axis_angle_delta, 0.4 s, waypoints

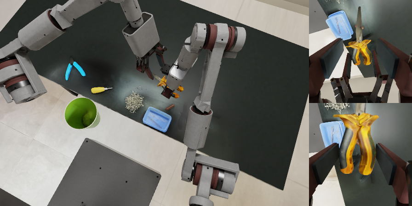R 550 -145 205, 1 8 -100, 99 -13 -1, 55. L 569 -76 248, -12 -35 -93, 96 -29 -1, 50. Camera 310 -190 831, 25 12 -96, 42 -91 0

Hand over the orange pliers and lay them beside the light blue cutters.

right position: 0.2 -0.3 2.8; rotation: 0.19 -0.17 -0.97 0.4; gripper: 1.4
left position: 0.0 0.0 0.0; gripper: 5.2
